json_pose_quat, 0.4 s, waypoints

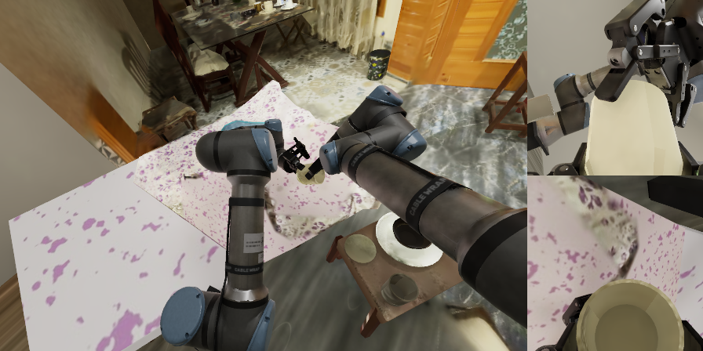R 518 147 209, -29 53 -80, -86 22 46, 87. L 513 166 200, -57 -74 35, 1 42 91, 73. Camera 70 2 785, 51 41 -75, 41 -89 -20
{"right": {"position": [0.518, 0.147, 0.209], "rotation": [0.034, -0.541, 0.779, 0.316], "gripper": 0.087}, "left": {"position": [0.513, 0.166, 0.200], "rotation": [0.804, 0.512, -0.252, -0.165], "gripper": 0.073}}

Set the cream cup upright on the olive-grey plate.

{"right": {"position": [0.516, 0.150, 0.204], "rotation": [0.035, -0.540, 0.778, 0.319], "gripper": 0.048}, "left": {"rotation": [0.805, 0.512, -0.252, -0.164], "gripper": 0.034}}
